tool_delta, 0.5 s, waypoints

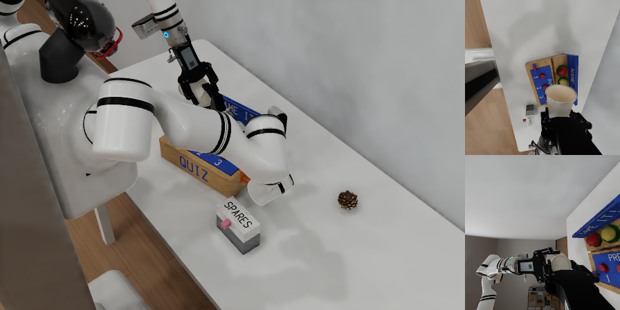R -62 800 1028, -45 0 89, 1 100 0, 55. L -71 793 1039, 39 89 -23, 77 -18 61, 56. Camera 1032, 0 70 72, 100 0 0

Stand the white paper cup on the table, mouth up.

R500500496500500500507 L500500500500500500497
